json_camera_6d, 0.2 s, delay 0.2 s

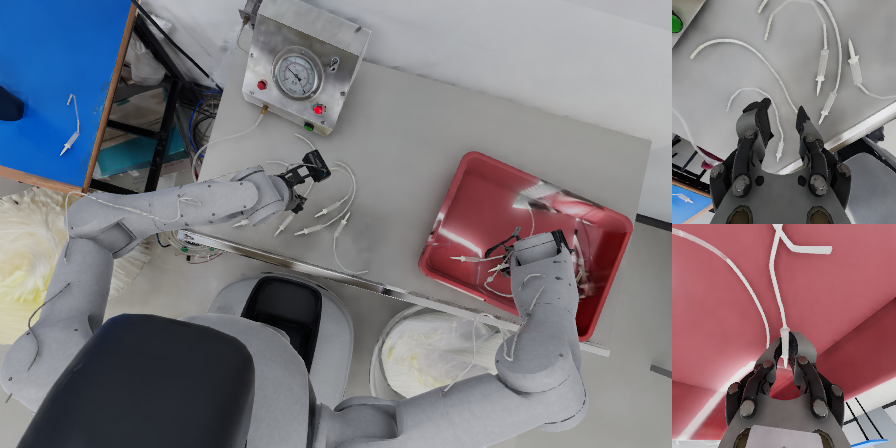R 464 108 1061, 17 13 98, 31 93 -18, 8. L -95 -78 1009, 24 -11 96, 51 86 -3, 31. Camera 1092, 0 -6 -100
{"right": {"position": [0.464, 0.108, 1.061], "rotation": [0.934, -0.334, -0.123, 0.310, 0.934, -0.179], "gripper": 0.008}, "left": {"position": [-0.095, -0.078, 1.009], "rotation": [0.826, -0.500, -0.261, 0.510, 0.859, -0.032], "gripper": 0.031}}

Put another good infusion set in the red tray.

{"right": {"position": [0.464, 0.108, 1.061], "rotation": [0.934, -0.334, -0.123, 0.310, 0.934, -0.179], "gripper": 0.000}, "left": {"position": [-0.016, -0.056, 1.043], "rotation": [0.836, -0.483, -0.261, 0.488, 0.871, -0.052], "gripper": 0.031}}
